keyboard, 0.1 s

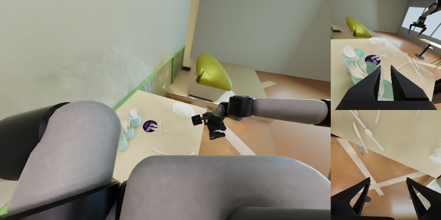R 235 452 282, -1 100 -2, -1 2 100, 90. L -277 497 318, 89 18 42, 46 -25 -85, 24. Base. Camera 682, 1 72 69, 100 -1 0

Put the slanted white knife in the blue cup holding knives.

L> d8 r12 s5 e3 j1
